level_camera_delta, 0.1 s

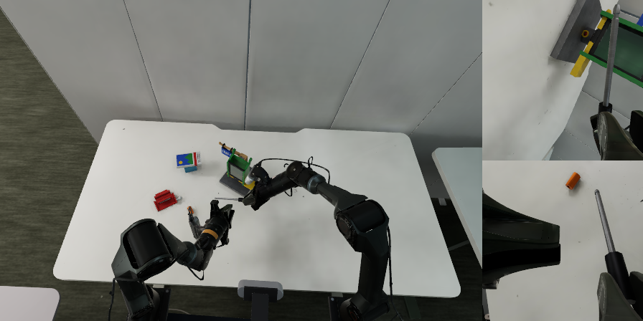R 44 912 406, -68 73 -7, 36 42 83, 14. L -19 907 366, 38 43 81, -20 -82 53, 16. Camera 1042, 2 85 53, 100 -3 0

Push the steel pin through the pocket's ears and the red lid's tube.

R502499501500500500486 L500500500500500500502
